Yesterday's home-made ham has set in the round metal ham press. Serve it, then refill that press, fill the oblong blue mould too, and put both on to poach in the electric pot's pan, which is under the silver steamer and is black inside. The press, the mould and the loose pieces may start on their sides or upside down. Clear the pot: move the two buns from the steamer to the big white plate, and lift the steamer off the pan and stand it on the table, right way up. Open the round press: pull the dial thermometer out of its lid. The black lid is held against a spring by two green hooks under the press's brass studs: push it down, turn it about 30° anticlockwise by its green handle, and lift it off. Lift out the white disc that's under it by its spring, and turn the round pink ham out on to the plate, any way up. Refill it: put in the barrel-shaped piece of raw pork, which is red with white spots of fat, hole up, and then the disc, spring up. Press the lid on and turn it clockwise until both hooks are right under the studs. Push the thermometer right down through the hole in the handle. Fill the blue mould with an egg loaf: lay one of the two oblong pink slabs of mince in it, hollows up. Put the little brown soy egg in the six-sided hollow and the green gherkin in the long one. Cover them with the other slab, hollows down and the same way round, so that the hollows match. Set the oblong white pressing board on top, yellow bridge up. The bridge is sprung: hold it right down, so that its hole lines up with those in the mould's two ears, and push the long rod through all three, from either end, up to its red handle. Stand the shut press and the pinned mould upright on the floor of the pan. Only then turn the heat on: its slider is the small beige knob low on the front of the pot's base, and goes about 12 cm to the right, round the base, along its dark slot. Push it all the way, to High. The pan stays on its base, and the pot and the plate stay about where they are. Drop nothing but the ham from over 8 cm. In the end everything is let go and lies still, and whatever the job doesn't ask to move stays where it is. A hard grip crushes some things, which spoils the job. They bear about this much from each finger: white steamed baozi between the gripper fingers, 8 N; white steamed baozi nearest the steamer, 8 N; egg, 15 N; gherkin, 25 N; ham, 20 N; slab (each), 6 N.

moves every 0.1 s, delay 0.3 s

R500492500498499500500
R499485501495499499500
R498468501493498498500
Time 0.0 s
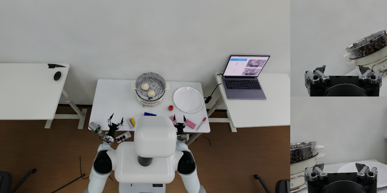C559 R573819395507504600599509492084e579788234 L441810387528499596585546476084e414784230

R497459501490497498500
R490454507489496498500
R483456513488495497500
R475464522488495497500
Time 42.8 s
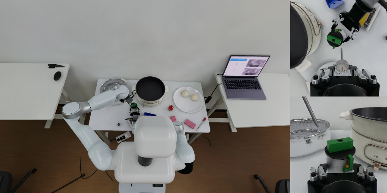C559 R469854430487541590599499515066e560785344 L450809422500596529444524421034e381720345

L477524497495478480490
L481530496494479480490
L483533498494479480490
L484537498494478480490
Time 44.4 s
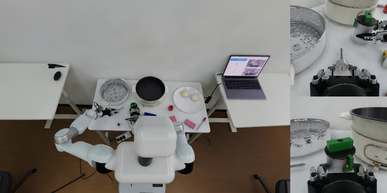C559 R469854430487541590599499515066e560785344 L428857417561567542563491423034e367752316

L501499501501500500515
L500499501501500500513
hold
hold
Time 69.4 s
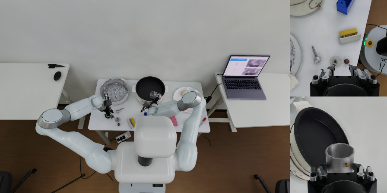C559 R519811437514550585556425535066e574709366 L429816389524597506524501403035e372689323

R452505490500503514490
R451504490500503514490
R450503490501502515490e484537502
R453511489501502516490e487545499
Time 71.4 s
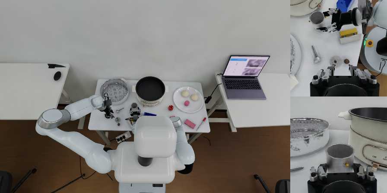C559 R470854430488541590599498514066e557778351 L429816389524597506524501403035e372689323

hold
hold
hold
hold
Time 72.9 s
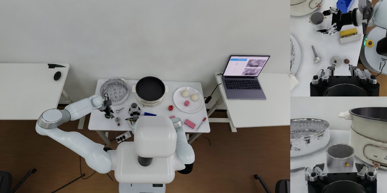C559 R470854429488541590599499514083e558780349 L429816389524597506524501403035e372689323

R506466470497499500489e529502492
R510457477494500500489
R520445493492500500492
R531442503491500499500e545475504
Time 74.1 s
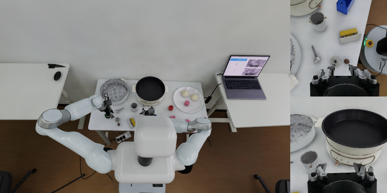C559 R505826416486565575598499518072e603761340 L429816389524597506524501403035e372689323

R580496511492502497500
R580496512492502497500
R580505513492503497500e521480469
R577513512491502497500e514486476
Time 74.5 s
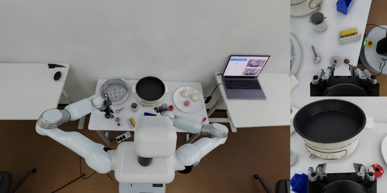C559 R536827417487576563598500520072e622749324 L429816389524597506524501403035e372689323

R553534508491502497500
R531547508493503497500
R506541505495500499500
R498527505
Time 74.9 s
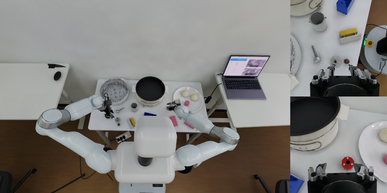C559 R560832420489583554598500519072e628743316 L429816389524597506524501403035e372689323

R497512504
R499505501
hold
hold
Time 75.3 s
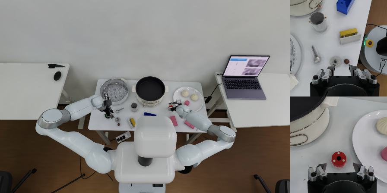C559 R564845423491586550598499519072e625746319 L429816389524597506524501403035e372689323

hold
R500509505
R499516509
R497524512
R495529515
R495524511
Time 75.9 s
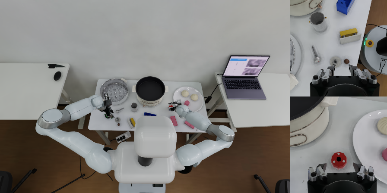C559 R564847424491586550598499518072e624747320 L429816389524597506524501403035e372689323

R496518507
R498509504500500500469e495497510
R499504501500500500469e498494508
R499498503501500499479
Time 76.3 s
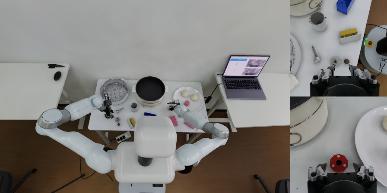C559 R563856430491586550598499519072e620751326 L429816389524597506524501403035e372689323

R500496504501500500491
R499498502500500500491
R500498502500500500491
R500499501
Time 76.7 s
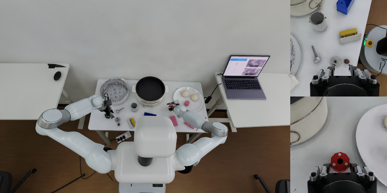C559 R563858430492586550598499519051e619750327 L429816389524597506524501403035e372689323

R500499501
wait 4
R500492500
R500484500
R497467498
R495456496501499500490
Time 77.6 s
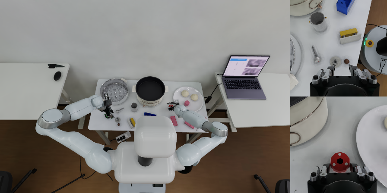C559 R563857430492586550598499519051e620749327 L429816389524597506524501403035e372689323

R483448486502494500490
R475447476501492500490
R465452469501490501490
R461455471502490501490e508478495
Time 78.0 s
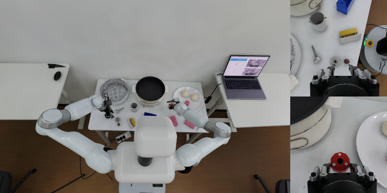C559 R560842427490586549598498522051e623744325 L429816389524597506524501403035e372689323

R453468470501490500490e501483505
R447475473501489500490
R438487475500488501490
R435496477500489500490
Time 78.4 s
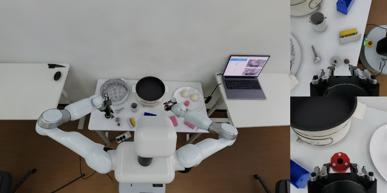C559 R544826414484586548594498534051e625739323 L429816389524597506524501403035e372689323

R431499484500489500490
R426500490500488501490e464501545
R428501501500488501490e458497549
R431499512501489500490
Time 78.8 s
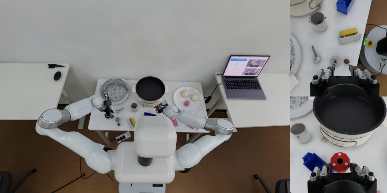C559 R524823407478586546589498546051e620739331 L429816389524597506524501403035e372689323

R433503521501489500490
R434509522500489500490
R444514528501491500490e448493535
R451517530501491500490e449488530
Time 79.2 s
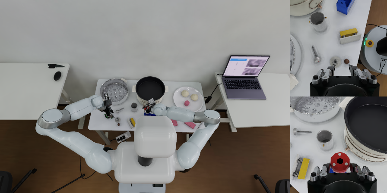C559 R497824409471586541581499559051e604739348 L429816389524597506524501403035e372689323

R472515523502494499490
R486512512
R494509501e490493506
R498505499e494491504
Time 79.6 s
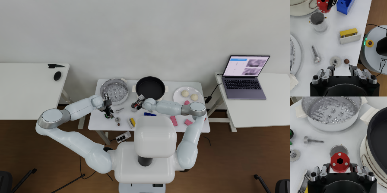C559 R477830419465586537573499569051e587738361 L429816389524597506524501403035e372689323

hold
R500498502
hold
hold
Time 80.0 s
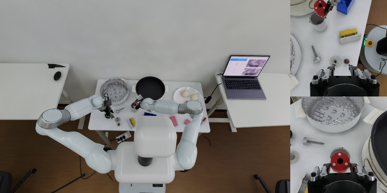C559 R475833421465586538572499569051e582737363 L429816389524597506524501403035e372689323

hold
R493503509499499499490
R485506517498499498490
R486510515e473491510
R489514507e479491508
R497518503
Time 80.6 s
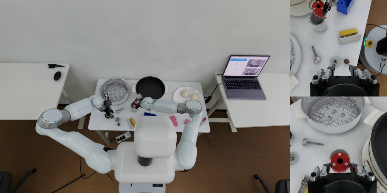C559 R473834423466587536572499570051e580736364 L429816389524597506524501403035e372689323

R500518502
R500513499500500500514
R500506497499500500512e494493503
R500501499499500500509e495490503
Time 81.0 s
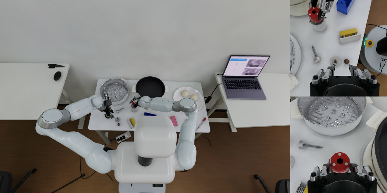C559 R470839427466587536571499570051e573735367 L429816389524597506524501403035e372689323

R501499502
hold
hold
hold
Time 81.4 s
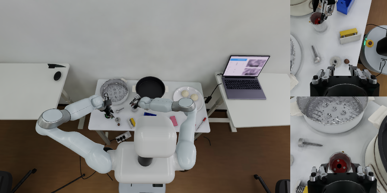C559 R470842426466587536571499570061e571734367 L429816389524597506524501403035e372689323

R502492498 L500510503500497500505
R504483497 L499521505500494500505
R504472491504505501500 L497536506499490500500
R504466485508509503500 L497544509499486500500
R497483472512514506522 L497548508499486501500
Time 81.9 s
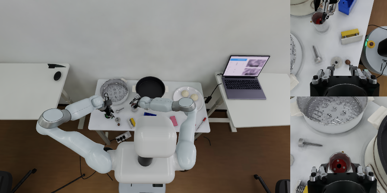C559 R471839425466587535571499570061e573733367 L429820390524597508528501404039e373692325

R496501471516521508522 L498548508499487500500
R494522462515521508515 L500537505499493500500
R492530463514520507500 L501527502
R491535468514520507500 L503512503
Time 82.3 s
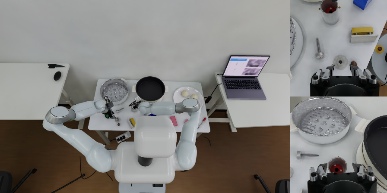C559 R472829423471577557585492553074e576735365 L429835394522597512544501410040e374699332

R489537473515520508500e455574477 L501504501
R490538478514519507500e456576467
R493539480512519507500 Le505494505
R494530491506511504500 Le506494505
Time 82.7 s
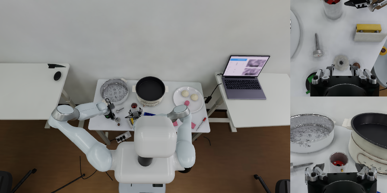C559 R472837415490552585598493516083e563758361 L429844395522597512548500412040e376705338

R493520502501503501500e492529477 L498500500
R498507507e503519484
R505508500
R502504498
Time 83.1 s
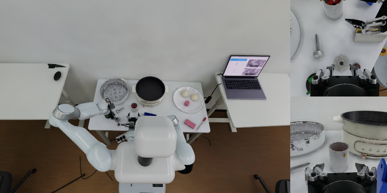C559 R469846413501541591600499499083e551776353 L429844395522597512547500412040e377704338

hold
hold
hold
hold
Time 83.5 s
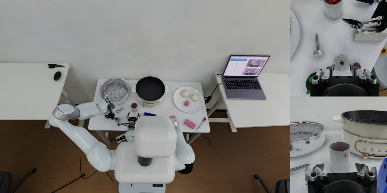C559 R470848414502541591600499498083e551780349 L429844395522597512548500412040e377704338

hold
R501504508
R501508515500501500500
R502512526e497515486
R499515532e495518483
R505518525
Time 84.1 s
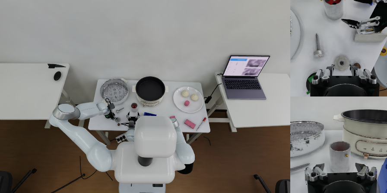C559 R471850417503541591600499498083e551782348 L429844395522597512548501412040e377704339

R504513520
R498505510500501500460
R498500503500501500460e498508492
R497500499500500500460e500508492
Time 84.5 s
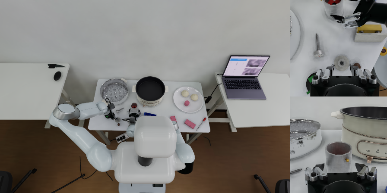C559 R471855427503541591600499497083e550785345 L429844395522597512548501412040e377704339

R500501498500500501460
R500500500500500500460
R501500500500500500460
hold
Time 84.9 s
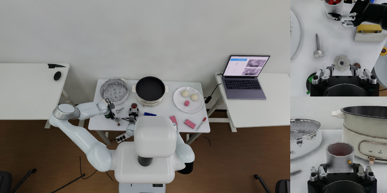C559 R470855429503541591600499497064e549787343 L429844395522597512548501412040e377704339

hold
L501508501
L502516501
L503525501
L505530502
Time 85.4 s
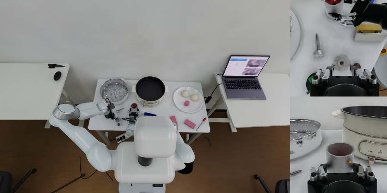C559 R470855429503541591600499497064e549787343 L429845396522597512548501412040e378704339

L504524502
L502517501
L501508503500499500460
L500503501500499500460
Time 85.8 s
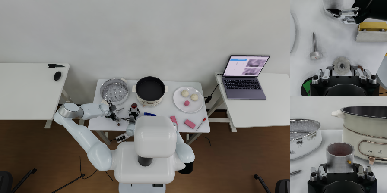C559 R470855429503541591600499497064e549787343 L431854396522597512547501412040e381709344

L499501501500500500473
L500501500500500500476
L500500500500500500476
L499500500500500500476
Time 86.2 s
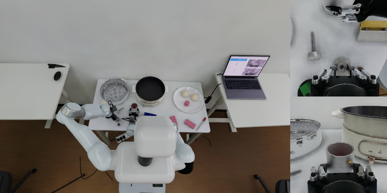C559 R470855429503541591600499497064e549787343 L431857397522597512548500412025e382711345

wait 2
L500492500
L500484500
L501468501
L501457501
L503444504500503500490
L505437505501505500490
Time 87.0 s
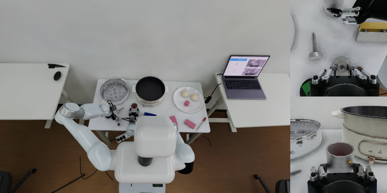C559 R470855429503541591600499497064e549787343 L431853396522597512548500412025e381709343

L521445519502505500490e505473494
L535458528501505500490
L547476537501506500490
L548490543501504500490
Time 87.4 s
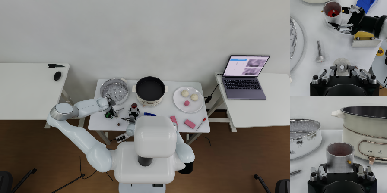C559 R470855429503541591600499497064e549787343 L433831398522597511545500410025e379697338

L550500541500504500490
L549502542500504500490e551505539
L540513536501504500490e548510534
L531523530501504500490
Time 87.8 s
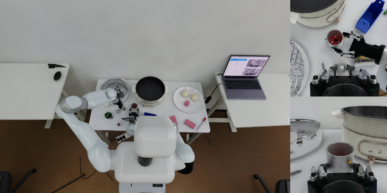C559 R470855429503541591600499497064e549787343 L452823412523597509538500407025e392694348

L513525514
L505518507
L499508503
L500503501
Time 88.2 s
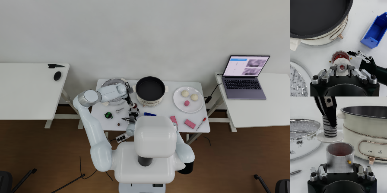C559 R470855429503541591600499497064e549787343 L469830424524597508532500405025e408699361

Le504497501
Le504496501
L500499502
L500498502
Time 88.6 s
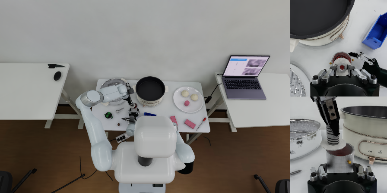C559 R470855429503541591600499497064e549787343 L468833424524597508533499405025e410702362

L500499501
hold
hold
hold
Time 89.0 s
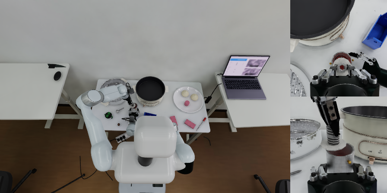C559 R470855429503541591600499497064e549787343 L468833425524597508533500405025e411701363

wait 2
L508503502500501502490
L515507504499501503490
L512507502
L503506501
L498510500
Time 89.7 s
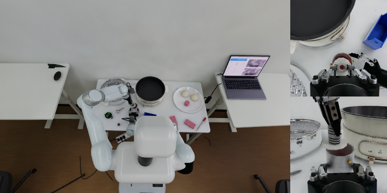C559 R470855429503541591600499497064e549787343 L470833425522597508532500405025e413702363

L499515500
L500517499e507508504
L499517499e507508504
L499517500
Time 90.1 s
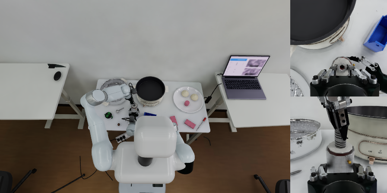C559 R470855429503541591600499497064e549787343 L472836426521597507532500405025e416704365

L499517500
L499510500
L499504500
hold
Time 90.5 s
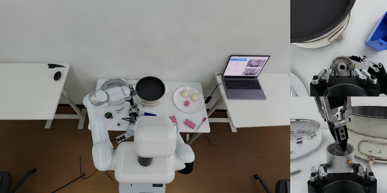C559 R470855429503541591600499497064e549787343 L472844426521597507532500405025e418708367

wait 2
L500500500500500500514
L500500500500500500512
L500500500500500500510
hold
